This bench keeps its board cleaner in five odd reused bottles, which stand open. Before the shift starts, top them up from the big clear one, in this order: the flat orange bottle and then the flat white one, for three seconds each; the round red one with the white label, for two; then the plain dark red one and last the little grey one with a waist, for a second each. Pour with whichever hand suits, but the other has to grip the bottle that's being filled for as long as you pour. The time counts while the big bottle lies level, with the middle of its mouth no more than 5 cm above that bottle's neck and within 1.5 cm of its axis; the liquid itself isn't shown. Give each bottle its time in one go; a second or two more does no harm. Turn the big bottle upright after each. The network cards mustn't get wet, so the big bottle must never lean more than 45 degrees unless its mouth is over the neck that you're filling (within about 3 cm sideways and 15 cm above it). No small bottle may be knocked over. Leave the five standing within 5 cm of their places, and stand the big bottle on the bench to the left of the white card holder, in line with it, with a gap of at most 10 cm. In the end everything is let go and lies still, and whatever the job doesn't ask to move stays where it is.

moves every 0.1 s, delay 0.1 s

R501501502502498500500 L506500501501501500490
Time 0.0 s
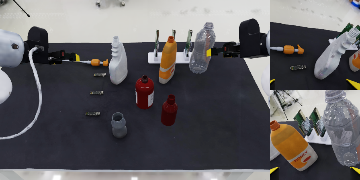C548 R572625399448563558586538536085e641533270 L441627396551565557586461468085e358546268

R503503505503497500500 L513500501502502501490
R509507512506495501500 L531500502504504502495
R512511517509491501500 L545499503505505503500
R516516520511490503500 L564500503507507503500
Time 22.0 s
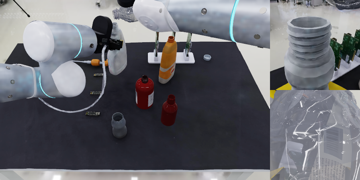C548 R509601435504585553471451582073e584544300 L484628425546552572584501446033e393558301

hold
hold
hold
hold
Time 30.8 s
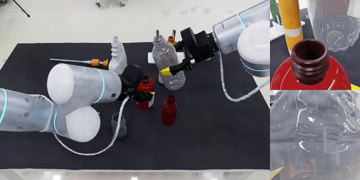C548 R523629389422563507499489599072e648562290 L511655384561562549563500422065e394564304

R515514501509499467490
R519514502509499467490
R519508504509499468490
R518504503509499468490
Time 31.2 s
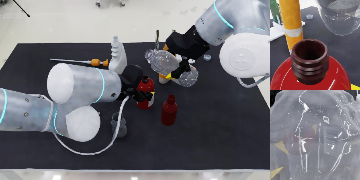C548 R529635390453587514493481598072e637548289 L510655384561562549563500422065e394564304

R514497504509499468490
R511493502509499469490
R504490502508499473490
R500490500506498477490
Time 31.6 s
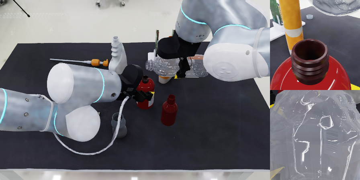C548 R536635391495597524483475595072e623537287 L510655384561562549563500422065e394564304

R498492501505499484490
R497493502504499490490
R500497502502500495490
R501499502
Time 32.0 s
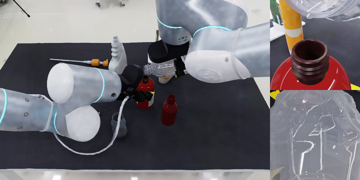C548 R536632391515594530476474594072e614533286 L510655384561562549563500422065e394564304

R502500502
R503500502
R502499501
hold
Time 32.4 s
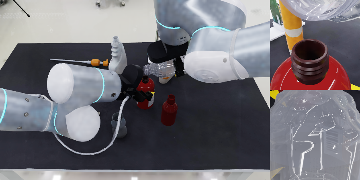C548 R536632391515594530476474594072e613532286 L510655384561562549563500422065e394564304

hold
hold
hold
hold
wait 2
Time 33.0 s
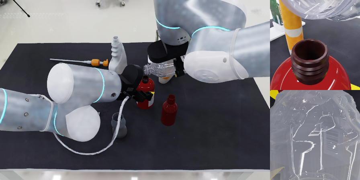C548 R536632391515594530477474594072e613532286 L510655384561562549563500422065e394564304

hold
hold
hold
hold
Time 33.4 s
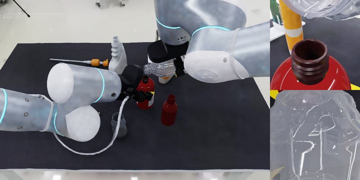C548 R536632391515594530477474594072e613532286 L510655384561562549563500422065e394564304

hold
hold
hold
hold
